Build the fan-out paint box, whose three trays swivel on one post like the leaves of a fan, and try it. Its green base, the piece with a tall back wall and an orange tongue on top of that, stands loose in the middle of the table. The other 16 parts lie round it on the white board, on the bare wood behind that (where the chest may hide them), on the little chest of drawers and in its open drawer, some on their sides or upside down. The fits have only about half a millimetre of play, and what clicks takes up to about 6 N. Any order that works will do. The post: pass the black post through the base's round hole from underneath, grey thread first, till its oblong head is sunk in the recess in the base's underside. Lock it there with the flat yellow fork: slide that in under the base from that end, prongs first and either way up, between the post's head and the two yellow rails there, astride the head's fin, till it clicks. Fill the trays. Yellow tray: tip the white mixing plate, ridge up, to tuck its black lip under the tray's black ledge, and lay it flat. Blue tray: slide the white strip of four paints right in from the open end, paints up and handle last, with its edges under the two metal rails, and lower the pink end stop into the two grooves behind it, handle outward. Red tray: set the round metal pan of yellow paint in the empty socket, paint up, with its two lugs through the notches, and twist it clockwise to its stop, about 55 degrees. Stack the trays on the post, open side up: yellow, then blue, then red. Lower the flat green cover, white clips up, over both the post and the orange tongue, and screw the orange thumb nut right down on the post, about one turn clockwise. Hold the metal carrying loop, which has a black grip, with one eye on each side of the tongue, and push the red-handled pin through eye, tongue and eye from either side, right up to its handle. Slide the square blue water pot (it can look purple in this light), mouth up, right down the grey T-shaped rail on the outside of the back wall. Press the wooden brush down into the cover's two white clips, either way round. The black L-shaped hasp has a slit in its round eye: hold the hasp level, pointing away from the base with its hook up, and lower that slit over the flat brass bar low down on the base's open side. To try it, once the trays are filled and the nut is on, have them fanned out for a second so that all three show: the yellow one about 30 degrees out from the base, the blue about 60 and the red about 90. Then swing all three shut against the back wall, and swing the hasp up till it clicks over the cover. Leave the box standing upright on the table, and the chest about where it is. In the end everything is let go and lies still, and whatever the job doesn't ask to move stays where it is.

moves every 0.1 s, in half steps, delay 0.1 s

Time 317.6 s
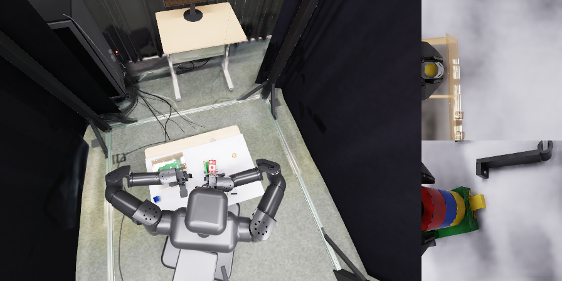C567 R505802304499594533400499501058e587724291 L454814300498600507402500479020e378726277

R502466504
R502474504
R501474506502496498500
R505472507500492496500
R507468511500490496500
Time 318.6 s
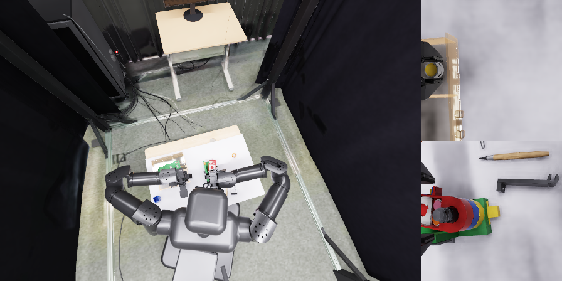C567 R507791305499595532401503488058e590714291 L455812299499600505402500480020e378725277

R509486515500488496500 L503468506
R509488513500488496500 L504468504500502498500
R507490513500492496500 L504476502
R509494513500490496500 L511482507500510496500
R509498515498486496500 L521484508497516492500
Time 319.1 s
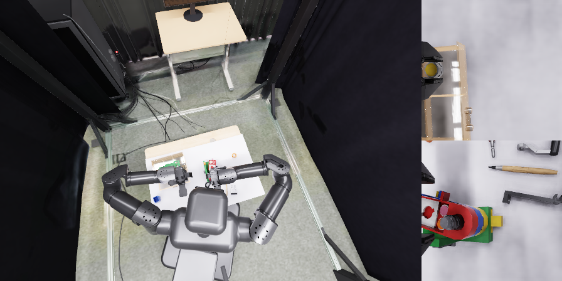C567 R509789308499595531403506478058e590710291 L456806300501600504401502484020e377723277

R512498517499484494500 L525482514497516490500
R514500517501484494500 L523482514497514492500
R513500515499484494500 L523484512497516492500
R513502515499484494500e493474505 L523484514499516492500
R512502517499484494500 L523484514499516492500
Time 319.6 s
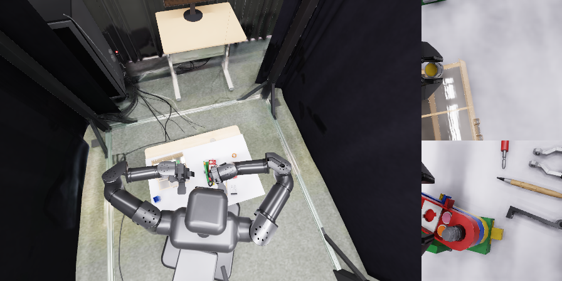C567 R511789310498596528408509463058e590706292 L462802302510600500400510499020e379721280

R514502517501484494500 L525484512497516492500
R512502517501484494500 L523484512499516492500
R513504515499484494500 L523484514501516492500e511506511
R512504517499484494500 L525484512499516492500e513506513
R514502517499484494500 L525484512499516492500
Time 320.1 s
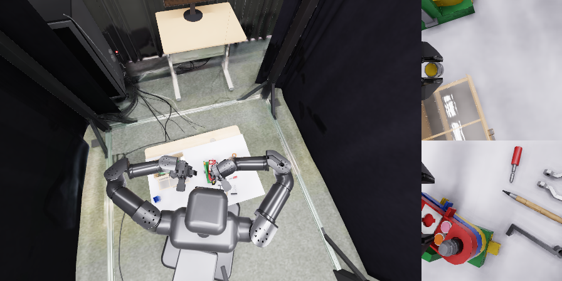C567 R514790313499597526415513449058e588702293 L469798304517598496402517514020e382721284

R511500513500490496500 L515488510501510494500
R511502513500490496500 L517490510501510494500
R511504513498486496500 L523492510501516494500
R514504517499484494500 L527490515503518494500
R514504517501484494500 L525490514503516494500
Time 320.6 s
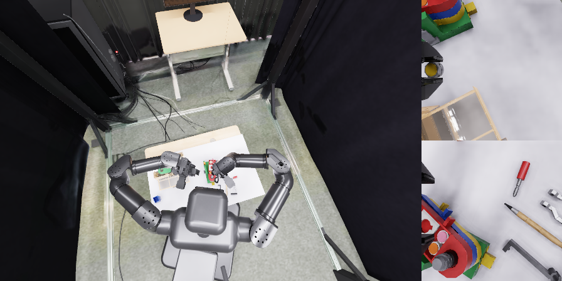C567 R516791316499597524422514438058e587700293 L474796306522597493406523526020e386721288

R514504517500484496500 L525490512503516494500
R514506517498484496500 L527490513505518494500
R514504519499484494500 L527490515504518496500
R514504519499484494500 L527490515504518496500
R511502513500490496500 L515492510502510498500
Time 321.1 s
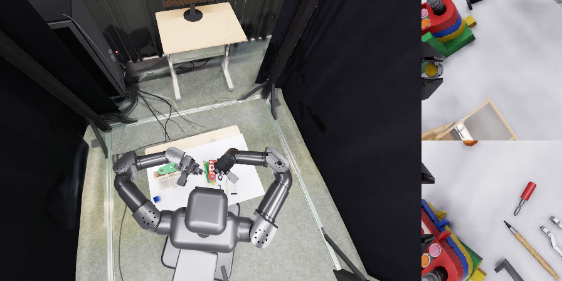C567 R519793319499598522433515427058e585698294 L481794308524597492413526542020e392721294

R511502513500490498500 L515494510502510498500e517508512
R513506515496486498500 L521492510504516498500e525508516
R516504522498484496500 L529490513506518499500
R514502523498484496500 L527490513506516499500
R509500515500490496500 L517494510504510500500
